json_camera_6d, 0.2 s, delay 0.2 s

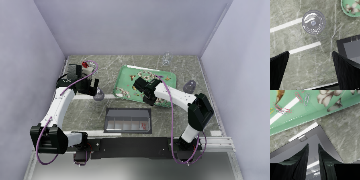R 94 81 947, 18 18 97, 85 47 -25, 18. L -282 2 906, 14 -4 99, 96 26 -13, 86. Camera 948, 1 -52 -86
{"right": {"position": [0.094, 0.081, 0.947], "rotation": [0.502, -0.862, 0.065, 0.845, 0.474, -0.247], "gripper": 0.018}, "left": {"position": [-0.282, 0.002, 0.906], "rotation": [0.248, -0.966, -0.073, 0.958, 0.256, -0.128], "gripper": 0.086}}

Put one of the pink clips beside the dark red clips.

{"right": {"position": [0.127, 0.030, 1.010], "rotation": [0.798, -0.595, -0.101, 0.496, 0.742, -0.451], "gripper": 0.018}, "left": {"position": [-0.282, 0.002, 0.906], "rotation": [0.249, -0.966, -0.073, 0.958, 0.256, -0.129], "gripper": 0.086}}
